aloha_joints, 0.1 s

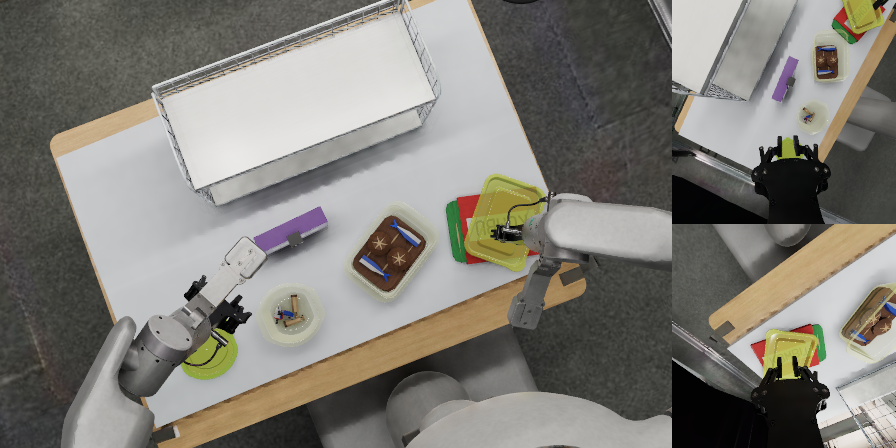R joints 28 59 -75 -111 -45 -2 62, 245 -215 65, 3 6 -100, 51 86 7, 19. L joints -70 75 100 -114 -49 42 -22, 332 240 192, 17 -30 -94, -88 -48 0, 21. Camera 285 88 1378, 7 -3 -100, -38 -92 0
[-1.223, 1.308, 1.752, -1.995, -0.863, 0.727, -0.382, 0.30, 0.489, 1.026, -1.312, -1.933, -0.792, -0.035, 1.076, 0.27]

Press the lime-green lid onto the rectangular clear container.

[-1.224, 1.308, 1.752, -1.995, -0.863, 0.727, -0.382, 0.28, 0.479, 1.043, -1.299, -1.917, -0.760, -0.006, 1.077, 0.28]
